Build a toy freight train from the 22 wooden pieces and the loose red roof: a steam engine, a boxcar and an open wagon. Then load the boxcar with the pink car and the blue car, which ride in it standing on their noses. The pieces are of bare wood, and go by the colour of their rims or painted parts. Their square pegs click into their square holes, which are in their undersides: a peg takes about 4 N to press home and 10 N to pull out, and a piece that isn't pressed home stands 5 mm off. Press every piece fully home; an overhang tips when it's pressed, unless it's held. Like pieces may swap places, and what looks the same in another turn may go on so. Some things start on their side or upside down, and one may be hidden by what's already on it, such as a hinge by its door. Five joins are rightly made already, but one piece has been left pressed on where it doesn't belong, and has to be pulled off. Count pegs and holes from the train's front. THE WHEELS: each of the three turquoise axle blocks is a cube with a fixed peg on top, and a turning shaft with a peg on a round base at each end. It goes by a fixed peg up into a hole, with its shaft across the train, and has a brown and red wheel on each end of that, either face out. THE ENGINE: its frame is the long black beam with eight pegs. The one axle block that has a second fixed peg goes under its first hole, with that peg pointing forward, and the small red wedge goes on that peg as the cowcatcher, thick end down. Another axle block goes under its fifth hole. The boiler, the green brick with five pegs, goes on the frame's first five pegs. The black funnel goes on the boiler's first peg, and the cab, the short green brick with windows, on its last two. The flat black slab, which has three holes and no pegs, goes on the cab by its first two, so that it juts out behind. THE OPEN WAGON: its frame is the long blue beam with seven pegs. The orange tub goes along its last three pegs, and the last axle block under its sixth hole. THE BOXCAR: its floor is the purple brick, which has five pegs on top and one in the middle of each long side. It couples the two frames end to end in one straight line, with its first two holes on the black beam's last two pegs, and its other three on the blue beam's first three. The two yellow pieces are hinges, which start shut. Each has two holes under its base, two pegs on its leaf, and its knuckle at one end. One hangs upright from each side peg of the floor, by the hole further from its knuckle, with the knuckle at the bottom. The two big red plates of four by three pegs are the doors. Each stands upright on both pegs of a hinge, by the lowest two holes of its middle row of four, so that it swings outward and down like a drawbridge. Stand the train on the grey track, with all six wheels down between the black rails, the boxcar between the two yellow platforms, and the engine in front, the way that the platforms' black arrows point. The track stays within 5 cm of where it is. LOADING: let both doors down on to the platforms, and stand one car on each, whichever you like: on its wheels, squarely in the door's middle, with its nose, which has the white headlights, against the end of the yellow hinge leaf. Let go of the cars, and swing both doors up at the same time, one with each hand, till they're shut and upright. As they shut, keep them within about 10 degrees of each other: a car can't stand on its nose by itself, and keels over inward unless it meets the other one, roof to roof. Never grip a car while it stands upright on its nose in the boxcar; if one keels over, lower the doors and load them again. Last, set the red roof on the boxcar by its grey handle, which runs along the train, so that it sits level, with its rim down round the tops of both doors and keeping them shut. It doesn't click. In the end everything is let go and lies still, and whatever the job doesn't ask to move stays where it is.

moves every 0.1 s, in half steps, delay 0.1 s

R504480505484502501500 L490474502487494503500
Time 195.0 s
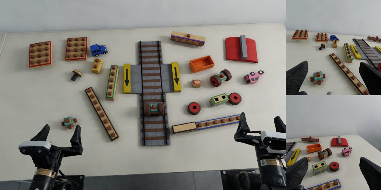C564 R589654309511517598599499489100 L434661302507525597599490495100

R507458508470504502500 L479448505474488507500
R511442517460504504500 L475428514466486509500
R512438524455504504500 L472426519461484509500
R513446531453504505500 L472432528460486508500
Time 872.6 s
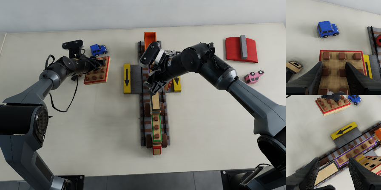C564 R505654341455586523548501588057 L447681376522577560596471502045

R514500482 L534432495494474459490
R509500491 L536434496492472458490
R507500495 L537438494490474459490
R509498496 L538440492490474459490
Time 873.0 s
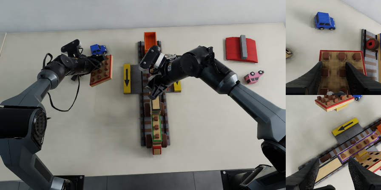C564 R505654339457587523548501588057 L452679373529578555585453522045

R509498496 L540442492487476460490
R508498497 L540446492486476461490
R508498497 L540450492484476460490
R508498497 L540452492483476462490
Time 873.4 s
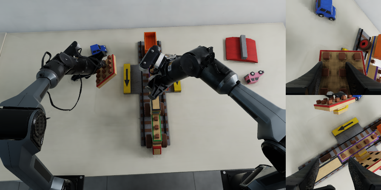C564 R505654338457587523548501588057 L457678369537579548571442540045

R508498497 L540454492483476464490
R508498497 L540456492480476465490
R506500497 L541460490477476466490
R504500497 L541466490476476467490
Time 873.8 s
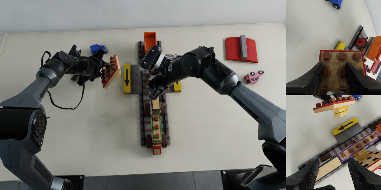C564 R506654338457587524548500588057 L461678366544580541555440558045

L539470489474478467490
L539474489474478468490
L539474491474478468490
L539474491471478469490
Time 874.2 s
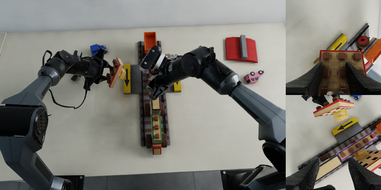C564 R506654338457587524548500587057 L465679363550580534540444572045

L539474491470478471490
L537476490469478473490
L537478490468480475490
L537480490468480475490
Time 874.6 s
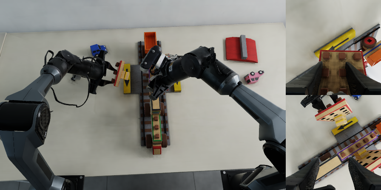C564 R506654338457587524549500587057 L469682359558579522522458588045

L539480489467480476490
L538480488467480476490
L538480488465482477490
L537484490464482479490
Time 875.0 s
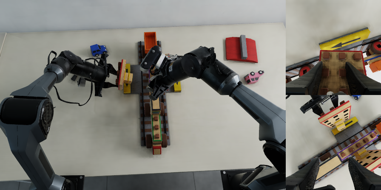C564 R506654338458587524549500587057 L473684356563577513510475596045

L535486489464482479490
L538490492466484483490
L539490498472488485490
L538486501480490487490
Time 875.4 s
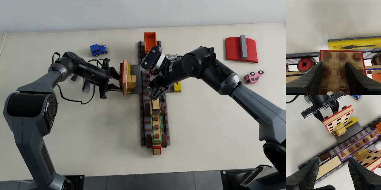C564 R506654338458587524549500587057 L477689354568573502499498600045

L537478508489494490490
L533470510499498493490
L532468512
L531470514
